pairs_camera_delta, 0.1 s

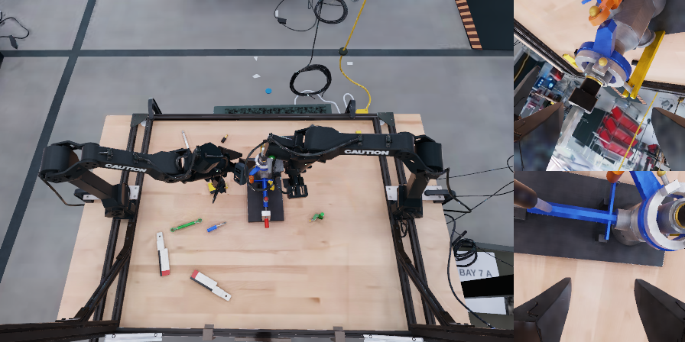R 86 8 949, -22 28 93, -13 -96 26, 45. L -35 -35 954, 75 -18 63, -64 -40 65, 61. Camera 1023, -2 -40 -92

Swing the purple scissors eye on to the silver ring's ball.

R: position x=+2 y=-21 z=+2 rotation rx=-9.4 ry=-9.1 rz=-5.6 grip=-11 | L: position x=-13 y=-2 z=+4 rotation rx=-13.4 ry=+6.7 rz=-5.5 grip=+10
